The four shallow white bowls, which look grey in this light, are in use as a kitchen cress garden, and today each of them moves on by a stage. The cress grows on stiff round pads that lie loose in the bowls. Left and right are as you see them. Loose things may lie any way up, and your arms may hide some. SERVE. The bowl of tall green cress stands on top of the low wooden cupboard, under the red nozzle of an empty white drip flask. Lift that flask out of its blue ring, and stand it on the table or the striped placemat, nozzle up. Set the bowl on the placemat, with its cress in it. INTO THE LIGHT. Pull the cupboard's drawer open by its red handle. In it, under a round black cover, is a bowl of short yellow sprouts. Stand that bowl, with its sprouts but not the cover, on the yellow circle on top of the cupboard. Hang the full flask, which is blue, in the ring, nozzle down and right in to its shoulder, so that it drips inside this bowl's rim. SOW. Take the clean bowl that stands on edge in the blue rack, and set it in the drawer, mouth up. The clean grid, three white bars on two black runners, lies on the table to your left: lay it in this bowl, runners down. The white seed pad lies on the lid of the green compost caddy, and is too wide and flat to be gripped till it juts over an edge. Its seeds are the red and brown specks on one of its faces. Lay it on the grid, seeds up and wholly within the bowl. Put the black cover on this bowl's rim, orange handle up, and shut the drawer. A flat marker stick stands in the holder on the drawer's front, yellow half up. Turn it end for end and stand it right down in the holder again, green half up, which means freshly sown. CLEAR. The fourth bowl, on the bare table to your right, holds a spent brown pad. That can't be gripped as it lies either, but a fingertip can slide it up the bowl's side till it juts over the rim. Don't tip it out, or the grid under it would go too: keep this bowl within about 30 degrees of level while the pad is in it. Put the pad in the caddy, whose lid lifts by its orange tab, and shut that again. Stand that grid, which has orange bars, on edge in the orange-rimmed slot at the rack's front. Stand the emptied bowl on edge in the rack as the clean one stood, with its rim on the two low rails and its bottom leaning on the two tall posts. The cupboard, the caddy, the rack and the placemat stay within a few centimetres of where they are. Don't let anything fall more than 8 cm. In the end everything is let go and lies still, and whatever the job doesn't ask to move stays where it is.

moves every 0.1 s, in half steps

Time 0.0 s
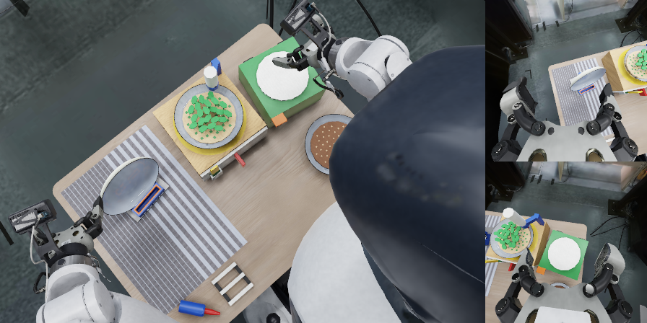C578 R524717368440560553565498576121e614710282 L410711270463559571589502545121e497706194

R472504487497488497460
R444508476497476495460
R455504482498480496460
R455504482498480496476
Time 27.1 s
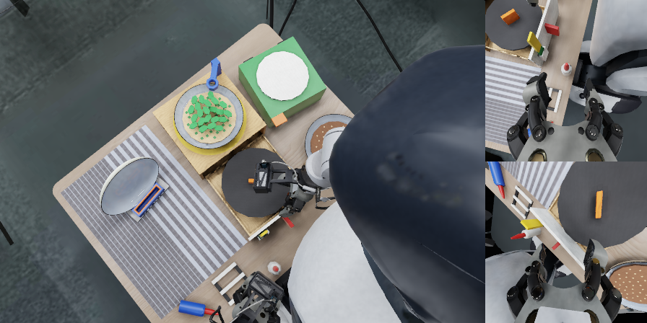C578 R523758279460588473509534594077e627704294 L514754229540570559583501444064e501658133

R483500530514466512500
R480500530514466512500
R481500528512466510500
R478500529512468510500
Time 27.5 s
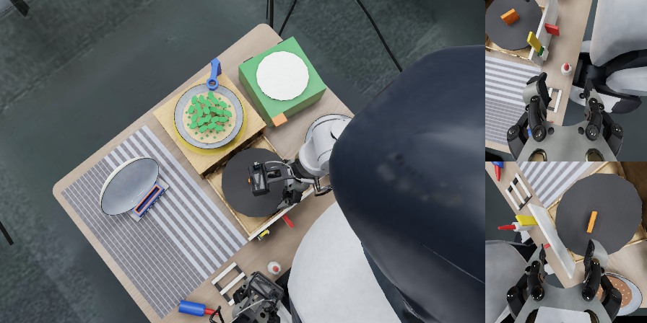C578 R519757284460587470483525595077e623703303 L514754229540570559583501444064e501658133

R480500530514468512500
R479500527514466512500e481488547
R481500528512468510500e480486546
R480500530514468512500
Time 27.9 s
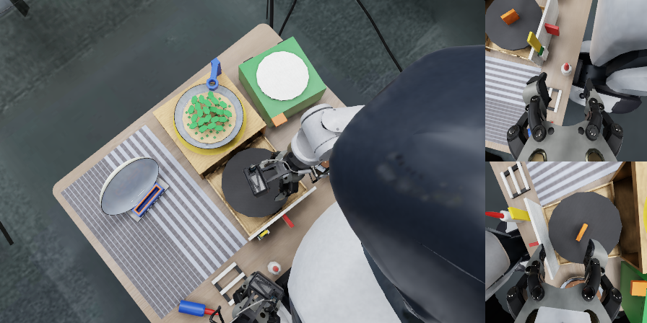C578 R515757288460586468459515590077e620701310 L514754229540570559583501444064e501658133

R482500527512470510500
R486500522509474508500
R487500521508480506500
R491502513505490504500
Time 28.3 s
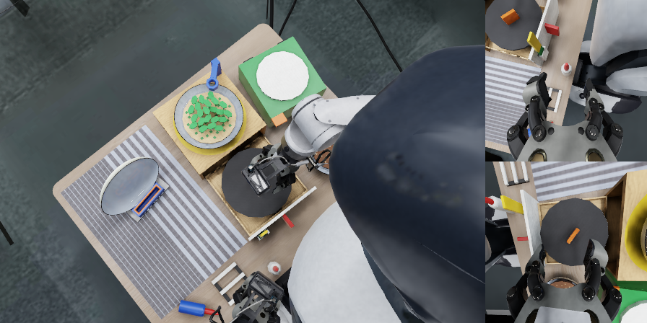C578 R512756292460585466444507582077e616700315 L514754229540570559583501444064e501658133

R494502510505490504500
R494502510506486505500
R491500513507486504500
R491500513507486504500
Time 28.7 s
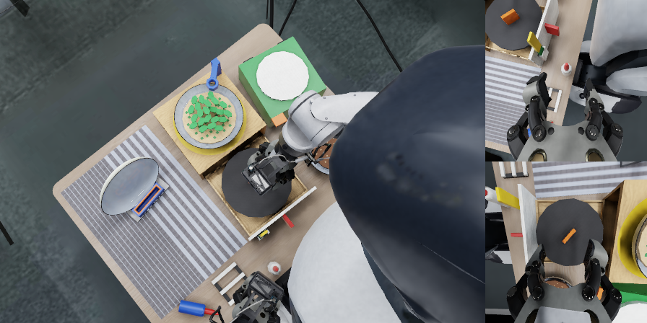C578 R511756293461585465436502577077e615699316 L514754229540570559583501444064e501658133

R491500511505488504500
R495500503502494501500
hold
hold
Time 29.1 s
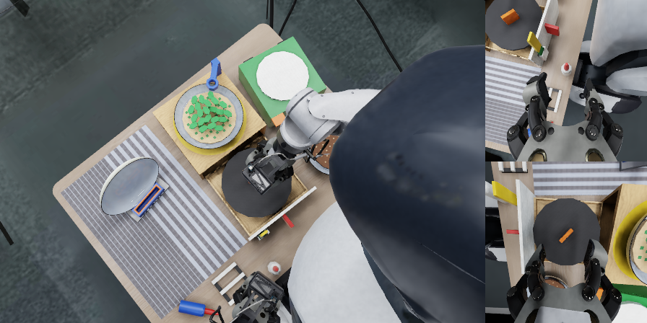C578 R510756294461585465433500574077e614699317 L514754229540570559583501444064e501658133

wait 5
R495524496
R492542494
R493546489
R495534488
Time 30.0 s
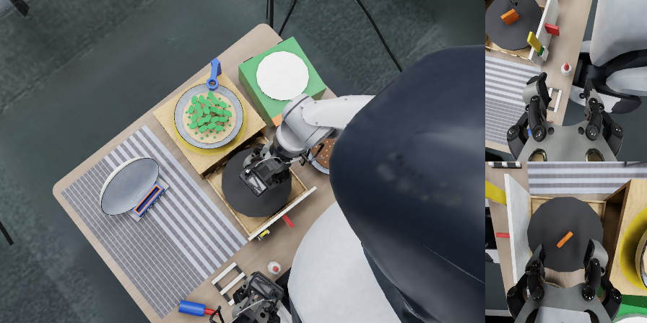C578 R508762294461585465433500574077e612700316 L514754229540570559583501444064e501658133

R495528490e492498506
R497524492e494494510
R500520500
R500516503
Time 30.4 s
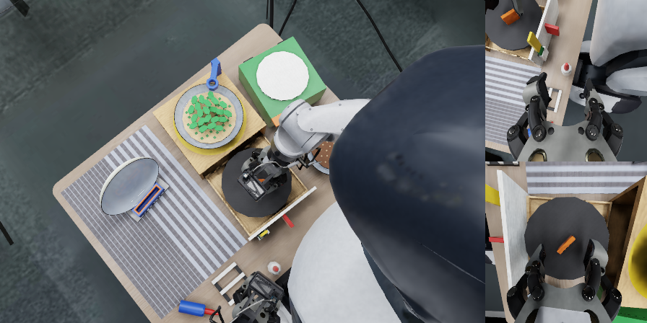C578 R508767292461585465433500574077e610700316 L514754229540570559583501444064e501658133

R497514500
R497514497
R497514497
R497512497e495494509
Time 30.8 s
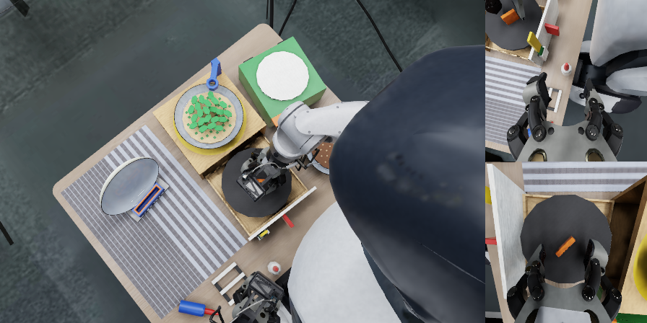C578 R507770292461585465433500574077e610700316 L514754229540570559583501444064e501658133

R500506497499498502460e497494510
R502502501500498500460
R503502505501500498460
R502500504500500500460
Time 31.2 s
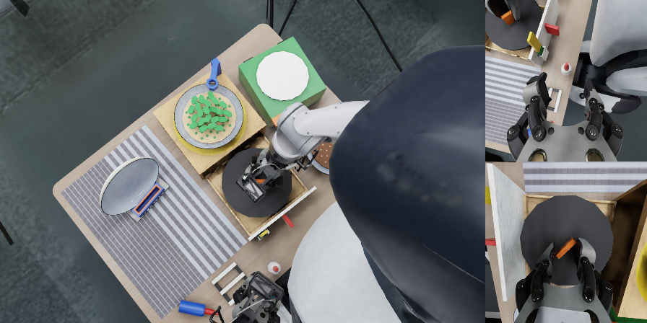C578 R507770291461585464432500574037e609700317 L514754229540570559583501444064e501658133

R500500503500500500464
R500500503500500500464
R500500503500500500464
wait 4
R502500501502500501514
R502500501502500501510
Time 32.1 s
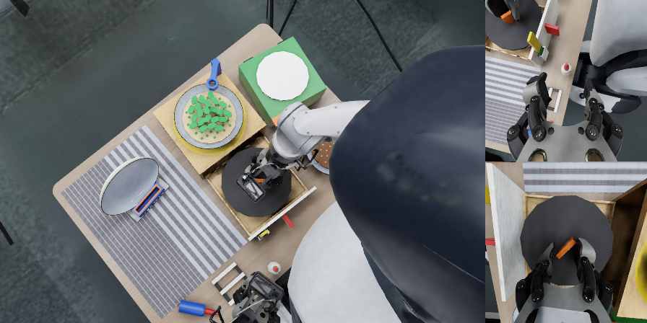C578 R507770291461585464432500574037e609700317 L514754229540570559583501444064e501658133

R502500501500500500509
hold
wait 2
R500500500500516500500
R500500500500530500500
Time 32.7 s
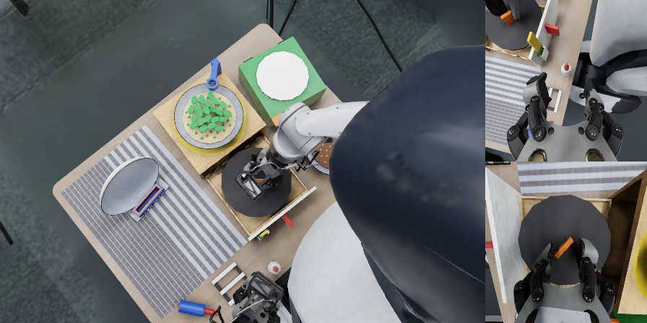C578 R506770292458585468438500579046e610700316 L514754229540570559583501444064e501658133

R504502495498534499500
R505502497498532499500
R504500495500534500500
R504500495500534500500
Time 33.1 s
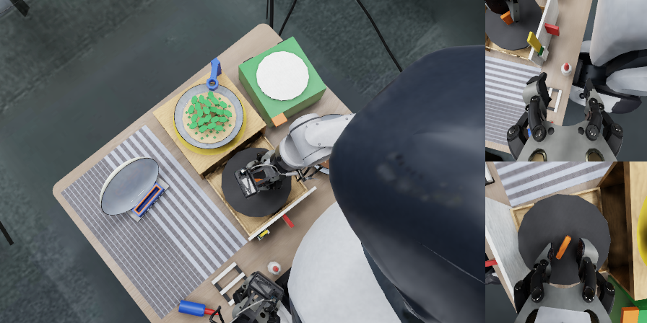C578 R506771293452585479460499592046e615702311 L514754229540570559583501444064e501658133

R504500493498532499500
R501500493499534502500
R499498492499534502500
R501498490497534500500
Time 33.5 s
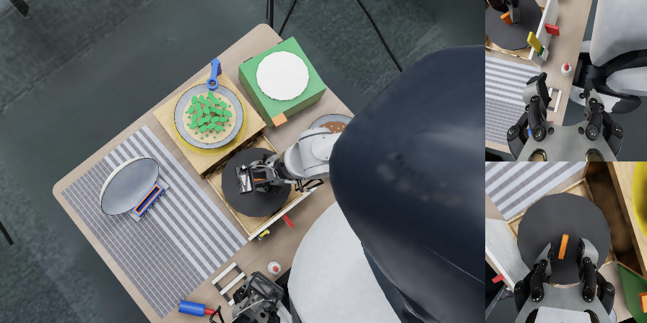C578 R507771294448585492484499599046e618704305 L514754229540570559583501444064e501658133

R499498492497534500500
R499498492499534502500
R501498490499518502460
R499498489497504500460
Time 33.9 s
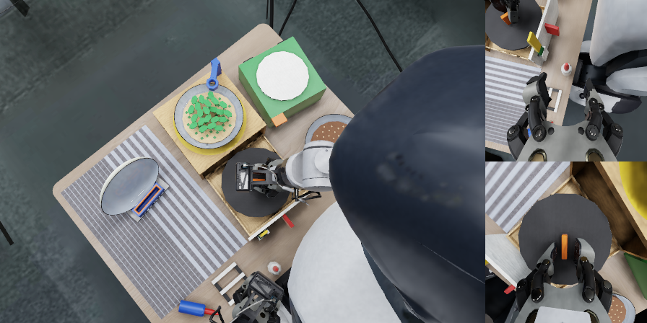C578 R507771294447585501501500600024e619706299 L514754229540570559583501444064e501658133

R498500496498500499467
R500498497500500500487
R498498499500500500491
R498500499500500500491
R498500499500500500491
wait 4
R501454498
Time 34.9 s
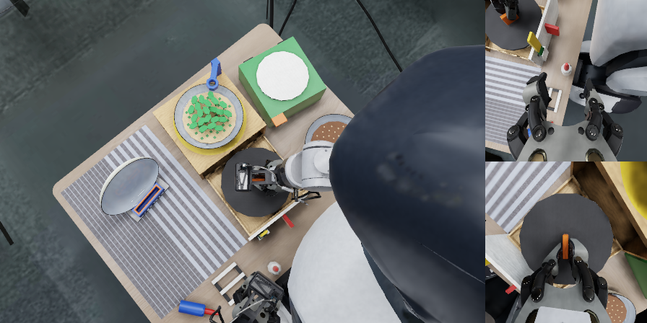C578 R507770293448586501501500600010e619706299 L514754229540570559583501444064e501658133

R503410500
R502414507500498506491
R512448513500496503491
R543480524501488498491
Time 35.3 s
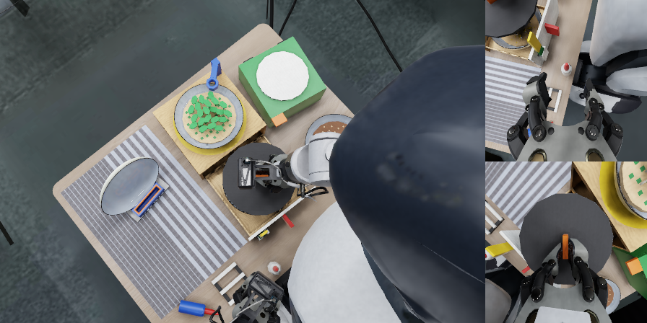C578 R509757294447585498498501600010e622704302 L514754229540570559583501444064e501658133

R559488532502482501491
R548498527503490500491
R552502526503490497491
R560500525500484500491
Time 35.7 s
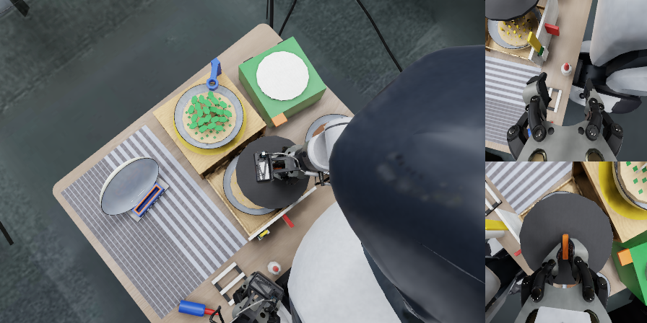C578 R517755297447585494489500599010e630699307 L514754229540570559583501444064e501658133

R573502538501482498491
R552504528503488497491
R550502527501488498491
R560500525500484500491
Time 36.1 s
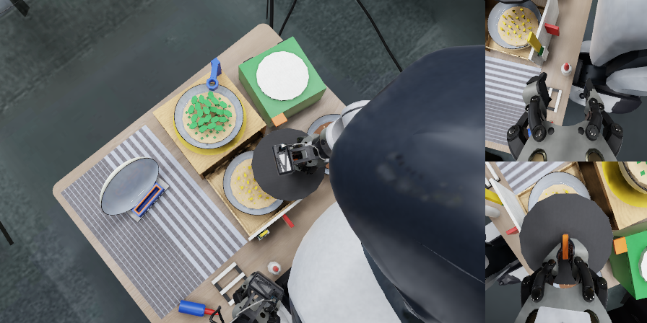C578 R529755303448584487477500597010e640688313 L514754229540570559583501444064e501658133

R575502538503482497491e553434524
R552502526503488497491e534456513
R552502526501490498491
R560500525500484500491
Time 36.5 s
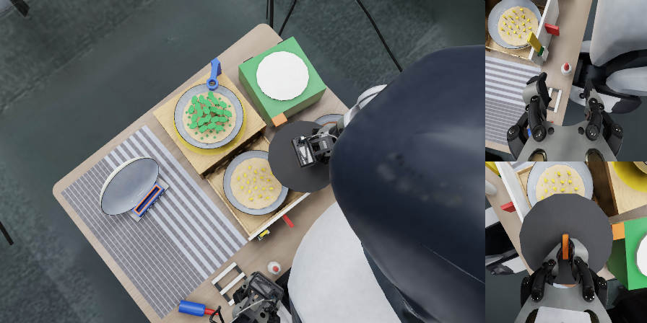C578 R539755308449584482467500594010e647678317 L514754229540570559583501444064e501658133

R577504536503482497491
R553506527503488497491
R555506525501488496491
R560502528500484497491
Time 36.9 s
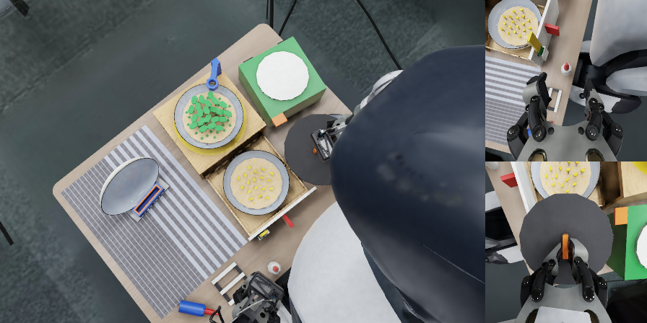C578 R550755313451584477457500590010e651666322 L514754229540570559583501444064e501658133

R575504538503482497491
R552504526503488497491
R544516519501490496491
R540524518500490500491
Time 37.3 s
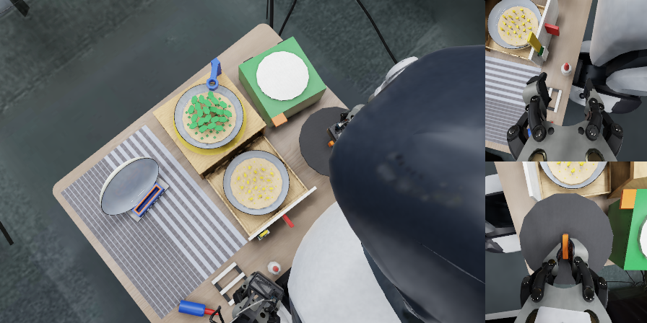C578 R559757318453584473449499586010e653658324 L514754229540570559583501444064e501658133

R535544517501494498491
R522552505
R507544495498498499491
R501534496
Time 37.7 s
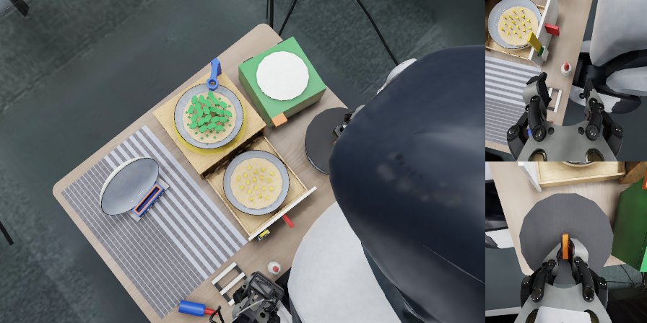C578 R563766319456585473446499584010e652662323 L514754229540570559583501444064e501658133

R498528499
R497526497
R497520497
R498516496
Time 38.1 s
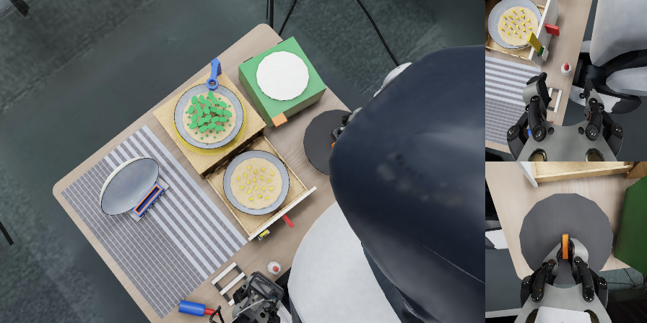C578 R563770319456585473446499584010e652666321 L514754229540570559583501444064e501658133

R500514497
R500514497
R498514499
R500512497
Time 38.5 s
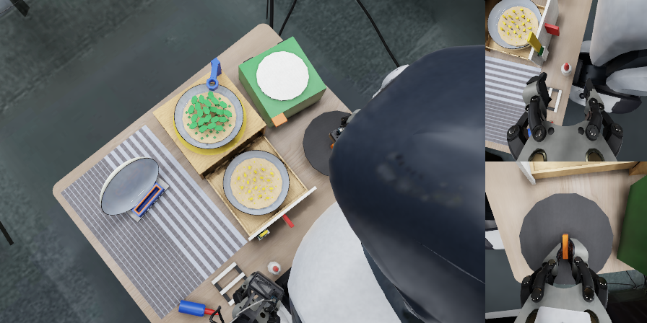C578 R563773319455585473446499584010e651669320 L514754229540570559583501444064e501658133

R500506497
hold
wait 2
R500500497497500500526
R498500499497500500526
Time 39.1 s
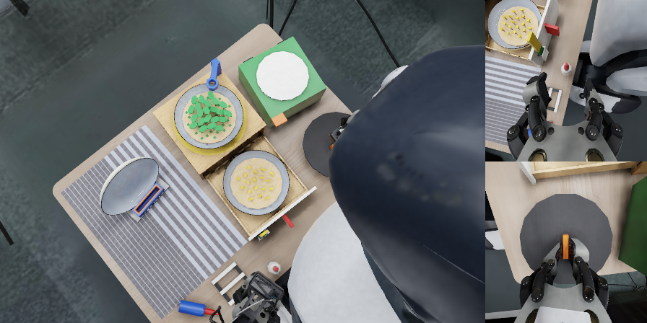C578 R563774319455585472446500584022e651670320 L514754229540570559583501444064e501658133

R499500502500500500521
R500500500500500500505
hold
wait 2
R505454504500502500500
